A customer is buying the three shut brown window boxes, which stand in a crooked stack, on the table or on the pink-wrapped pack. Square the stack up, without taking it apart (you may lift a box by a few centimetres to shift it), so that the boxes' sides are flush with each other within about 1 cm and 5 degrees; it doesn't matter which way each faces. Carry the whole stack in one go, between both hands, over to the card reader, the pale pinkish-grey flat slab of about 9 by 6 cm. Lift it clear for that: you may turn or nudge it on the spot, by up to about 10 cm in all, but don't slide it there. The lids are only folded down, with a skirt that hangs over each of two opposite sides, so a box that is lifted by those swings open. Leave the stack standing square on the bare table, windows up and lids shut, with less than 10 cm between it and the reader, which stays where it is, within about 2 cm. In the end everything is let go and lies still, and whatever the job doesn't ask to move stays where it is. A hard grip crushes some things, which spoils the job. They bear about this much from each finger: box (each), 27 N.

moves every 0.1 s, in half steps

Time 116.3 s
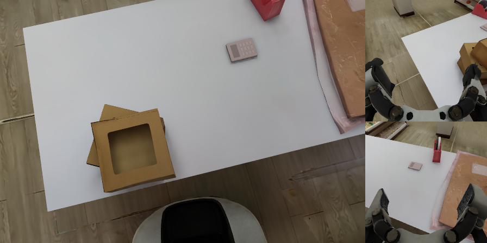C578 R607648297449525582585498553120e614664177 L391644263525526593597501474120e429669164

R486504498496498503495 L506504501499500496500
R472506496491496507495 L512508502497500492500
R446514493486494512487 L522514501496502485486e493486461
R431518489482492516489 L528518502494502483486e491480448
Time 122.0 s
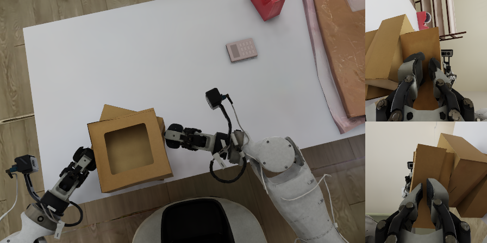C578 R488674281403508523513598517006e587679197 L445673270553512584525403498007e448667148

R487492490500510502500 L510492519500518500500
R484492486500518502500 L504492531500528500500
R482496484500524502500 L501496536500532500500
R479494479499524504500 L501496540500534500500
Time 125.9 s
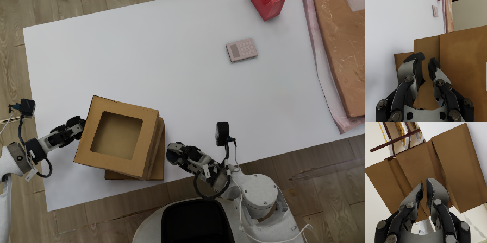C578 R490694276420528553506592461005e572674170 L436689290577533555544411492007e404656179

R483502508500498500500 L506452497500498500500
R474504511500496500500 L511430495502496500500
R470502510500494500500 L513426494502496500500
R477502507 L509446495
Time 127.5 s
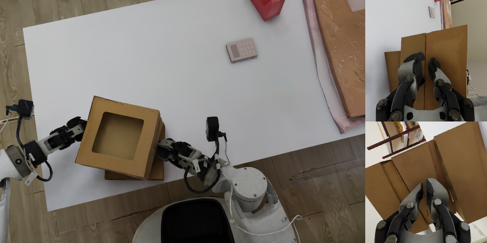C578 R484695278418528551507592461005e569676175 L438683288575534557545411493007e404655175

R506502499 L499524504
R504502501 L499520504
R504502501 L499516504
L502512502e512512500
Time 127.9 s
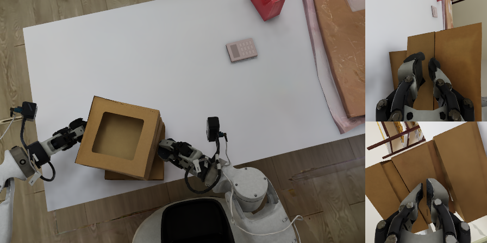C578 R485695278418528551507592461005e569676174 L438688288575534557545411493007e405656175

L502510502e512510500
R502500498 L500508502
L498510502
R502500500 L499508504
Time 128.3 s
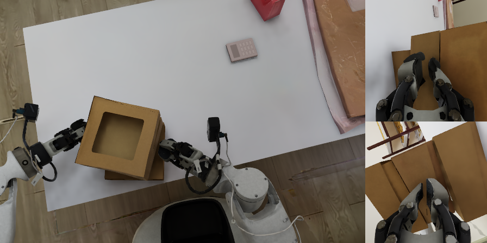C578 R485695278418528551507592461005e569676174 L438690288575534557545411493007e406658176

L502502502
hold
hold
L502498502
L502498502
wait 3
R496500499 L508498501
R492500499500502500500 L516500500
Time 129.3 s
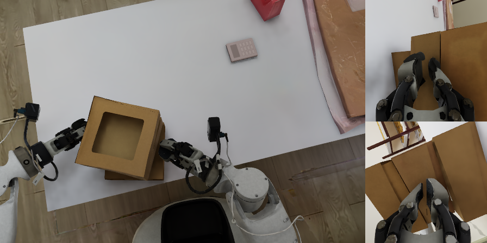C578 R485695278419528551507592461005e569676174 L439690289575533557545411492007e407658176

R486500500 L522500499500502500500
R480500499 L523502495
R484498500 L517500492
R486492500502496502500 L518496488498498500500
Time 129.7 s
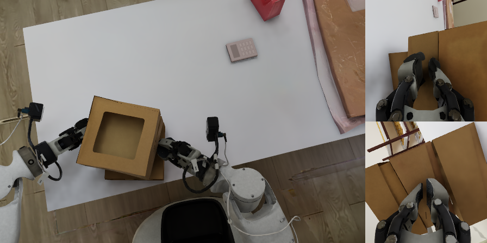C578 R484695279420529552507592461005e569676175 L441690289574534558546411493007e407658174

R494490497500486502500 L521496477498490500500
R503492494500478502500 L527498465500484498500
R508492497502476502500 L532502456498482498500
R510492499502476502500 L534502456498482498500
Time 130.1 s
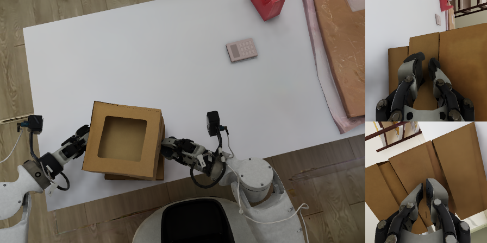C578 R486695279414529541512592462005e573678181 L442690284565535568547412500007e410658164

R508494499500480502500 L531500462501488496500
R504496499500484502500 L526504469499492496500
R509496495500490502500 L509504481
R517498494 L493502489
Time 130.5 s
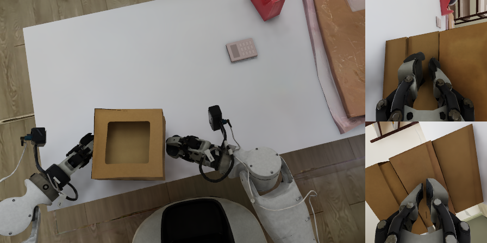C578 R489695279410528533515592463005e578679186 L444690280561534571546411503007e413658156

R524502501502494500500 L471504488500498498500
R529508508504490497500 L453510488500492500500
R515518524509480491500 L463522471500484498500
R497522536514472488500 L477528457501478496500
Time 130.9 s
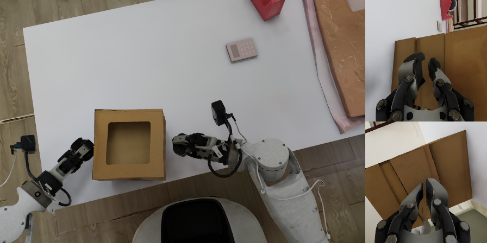C578 R492697281408529524521593469005e582679194 L438692276556532576544410505007e415657151

R494524548516468488510 L494532441499476496500
R499524554516466488510 L494528437501474496500e564492424
R502526561514466486512 L497526433501474494500e572486425
R501524567514468486507 L495528429501474494500
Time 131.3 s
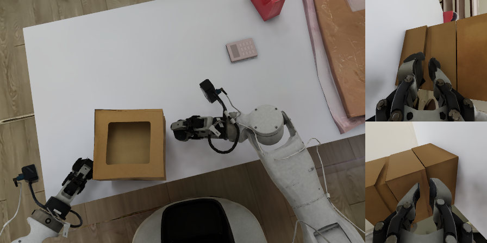C578 R492702291407535505534593485017e584677215 L437697264543529586540409511007e427655138

R500514546509482491500 L498518451500486498500
R487514539509482491507 L508520453498486498500
R473522535511470489506 L513520445501480496500
R478512531509480493500 L514520453499484496500
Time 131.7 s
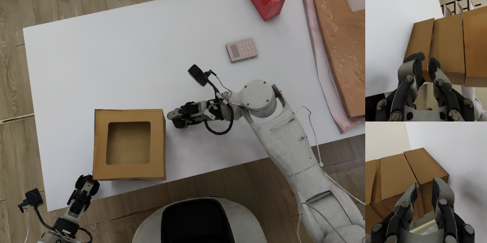C578 R490705298409541493541591498025e580671232 L438701254533528590537408515007e437651129

R470510528509480491507 L527520463499484496500
R461522517509474489506 L536516468502482496500
R465510518509480493500 L536518472501486494500
R470508510507484495507 L530514486499488496500
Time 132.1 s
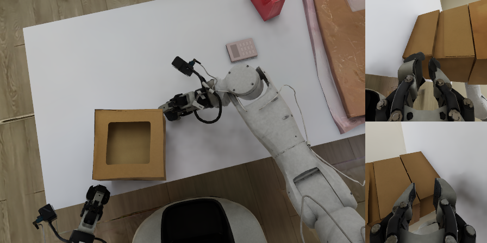C578 R484708302413546483545589510031e572664243 L444704249524527593533408518007e447648124

R473514503507484493506 L529512496500488498500
R470510500507484493500e469462540 L533514496501488496500
R476508501505486495500e475464535 L525512497501490496500
R486510502505490495500 L519510496498494498500
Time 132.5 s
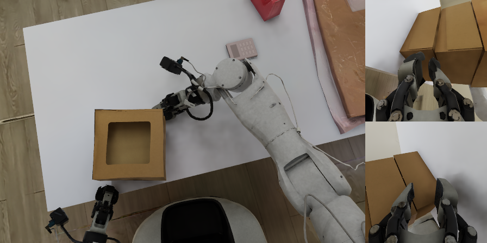C578 R479711302417550477547587518036e567658250 L449706249517526595531407520007e454648124

R488506498502492496500 L515508496498494498500
R486506496502492496500 L512508498500494498500e528500502
R487506494502492496500 L512508498500494498500
R485504494504492497500 L510510497500494498500
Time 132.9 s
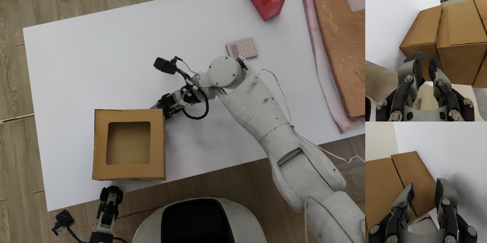C578 R477712302419552474547585522036e562654252 L451708249514525596529407521007e458648124

R486506496504492497500 L510508499500494498500
R488504496502494496500 L508508499
R494502497 L506504499
hold
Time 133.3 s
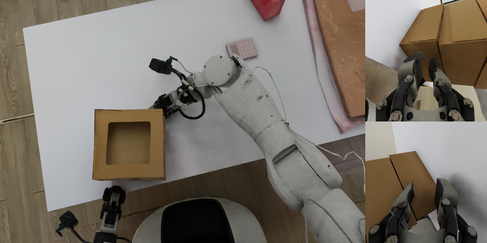C578 R476712302420553472548584525036e560652253 L453708249512525596528406521007e460649125

hold
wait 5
R499502492 L499504510500498500500
R498504484 L499506522
R505508478 L498504528500496500500
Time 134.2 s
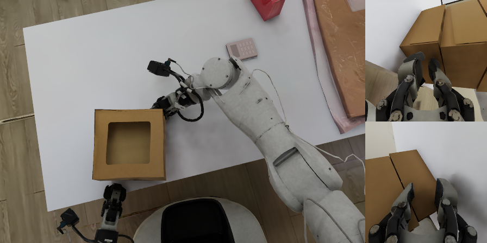C578 R475712299421554472548584525036e562655251 L453709251511525596528406522007e461650126

R509508477498502500500 L496500528
R518504482496514499500 L488500527
R528504484494522499500 L482498528
R535504480492524499500 L476498529
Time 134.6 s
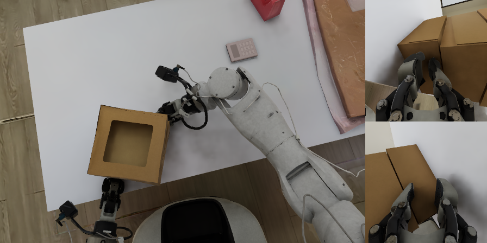C578 R479713296419554479552584517036e571663245 L451709256509525596527406522007e460653129

R535504480490526499500e568536454 L476498531
R531502480492526501500e563532452 L478498533
R533506476492524499500 L479498534
R528504473490524501500 L481498536
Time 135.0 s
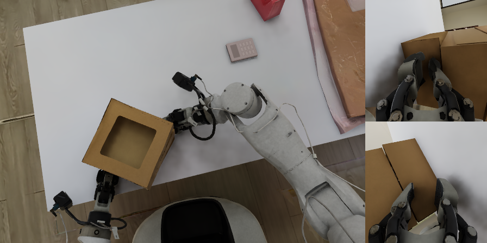C578 R485713293416554491554584502036e582669235 L447709262509526596527406522007e458658133

R526500473492524501500 L483498536
R523502475492524503500 L485496536
R521502475492524503500 L485496534
R519502492492516501500 L486496512
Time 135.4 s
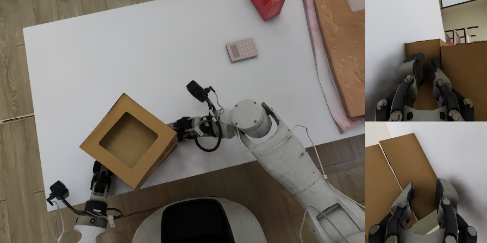C578 R489714289415553502552584488036e588673225 L444709268509525596527406522007e456661137

R515500512496508501500 L485498490
R498498532 L499498478
R483496534 L511496477
R474492529 L517494480
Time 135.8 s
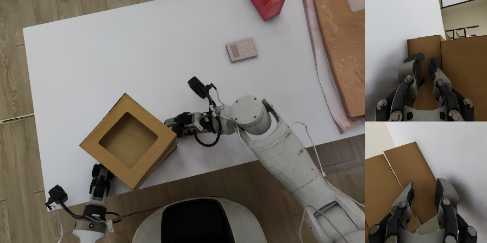C578 R488713293415553503552584485036e586673226 L444709265510526596528406522007e456659135

R479496523 L516496484
R488500515 L509496491
R490500513 L507496493
R491500511 L507496493
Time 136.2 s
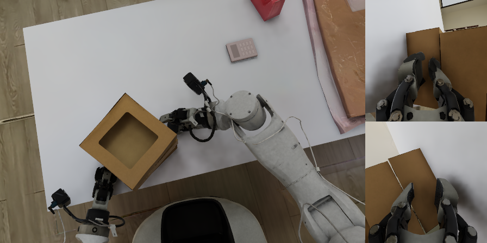C578 R485713296415553503552584485036e583672229 L446709263510526596528406522007e458658133

R490498513 L509496491
R490498513 L509496493
R491498511 L509496493
R491498511 L507496493
